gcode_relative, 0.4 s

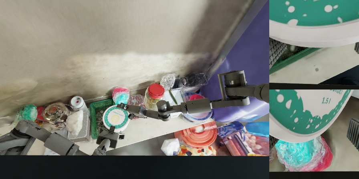R 447 79 188, 43 71 -56, -2 63 78, 79. L 316 129 135, 54 -1 -84, -21 -97 -13, 81. Base. Head 0 54. Camera 61 1 943, 58 0 -81, 0 -100 1

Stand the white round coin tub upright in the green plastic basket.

T1 G91 G1 X5.2 Y12.3 Z0.2 A0.2 B0.3 C1.7 S80.3
T2 G91 G1 X6.0 Y5.9 Z0.2 A0.3 B-0.1 C1.6 S80.2
